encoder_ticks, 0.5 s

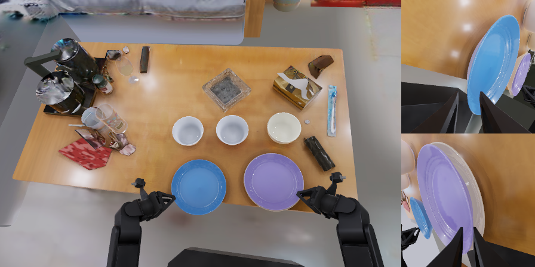R joints -10 20 12 -90 -69 -29 67, 534 -172 52, 30 62 -72, -29 -66 -69, 12. L joints -4 -22 6 95 70 23 -69, 472 272 43, 41 -58 -70, 39 -58 71, 27. Torso joints 194. Base. Camera 385 52 932, 36 15 -92, 12 -99 -11
1929,2272,2189,1027,1266,1716,2806,12,2008,1802,2120,3124,2849,2308,1259,27,194,0,0,2048

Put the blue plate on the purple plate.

1942,2325,2155,938,1251,1655,2864,52,2020,1805,2091,3095,2857,2303,1288,0,194,0,0,2048
